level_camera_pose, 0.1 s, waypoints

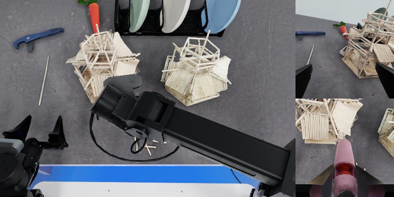R -32 646 264, -10 82 57, 98 0 18, 25. L -272 701 232, 15 21 97, 97 -22 -10, 91. Camera 848, 2 92 39, 100 -2 0
R492661316490582557598500518025 L432675308515521597597478490091

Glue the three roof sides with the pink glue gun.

R515662320512581557598500479000
